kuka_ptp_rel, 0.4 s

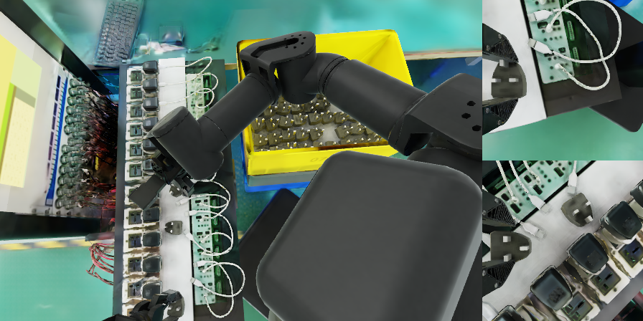R joints -68 -15 83 -104 -27 79 38, 388 71 69, 1 22 -97, 100 6 3, 43. L joints -103 96 -136 -128 -24 -23 -64, 165 316 58, -21 -13 -97, -54 84 0, 47. Camera 164 40 817, 17 -20 -97, -76 -65 0

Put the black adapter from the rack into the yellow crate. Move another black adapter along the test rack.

R: PTP_REL {A1 -15.65, A2 -19.65, A3 9.51, A4 -16.10, A5 2.03, A6 -18.02, A7 15.25}
R: GRIP(15.3)
L: PTP_REL {A1 2.14, A2 2.36, A3 6.67, A4 -13.41, A5 13.84, A6 33.32, A7 -2.22}
L: GRIP(14.7)
